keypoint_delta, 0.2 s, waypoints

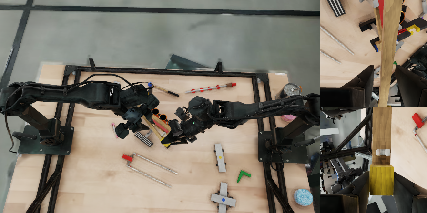R 37 841 251, -81 47 -34, 46 88 12, 22. L -21 855 320, 59 80 -10, 70 -43 57, 24. Camera 1070, 2 91 42, 100 -2 0

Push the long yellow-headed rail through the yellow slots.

R511494475526553510510511510 L484481505502498500502498500
